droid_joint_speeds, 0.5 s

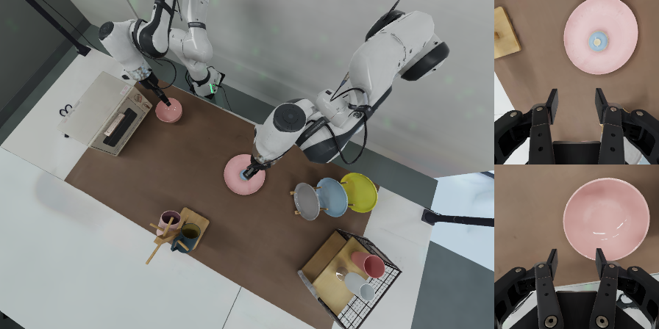R joints 0 -50 -7 -162 9 116 16, 303 -388 162, 8 23 -97, -37 -90 -25, 52. L joints -27 -22 -4 -124 -1 117 80, 452 185 301, 23 -9 -97, -93 28 -25, 48. Camera 570 216 967, -19 -10 -98, -46 89 0

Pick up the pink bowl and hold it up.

[-0.20, -0.01, -0.23, -0.06, -0.15, 0.02, -0.20, 0.41, -0.07, 0.05, -0.03, 0.02, -0.01, 0.05, 0.09, 0.44]
